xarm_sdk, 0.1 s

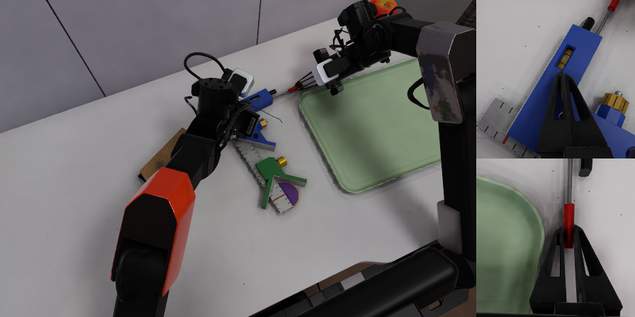R 486 -246 18, 28 68 -67, 89 8 45, 8. L 478 -102 35, 50 -67 -56, -81 -59 -1, 0. Camera 91 90 687, 38 -17 -91, -40 -92 0
right.set_servo_cartesian([486.4, -246.0, 17.7, 146.2, -35.8, 116.8])
right.set_gripper_position(77)
left.set_servo_cartesian([477.6, -102.0, 35.5, -178.5, -56.2, -55.0])
left.set_gripper_position(0)

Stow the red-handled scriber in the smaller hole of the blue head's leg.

right.set_servo_cartesian([485.4, -235.5, 18.8, 145.9, -35.7, 117.8])
right.set_gripper_position(0)
left.set_servo_cartesian([476.9, -102.2, 32.7, -178.7, -54.7, -54.4])
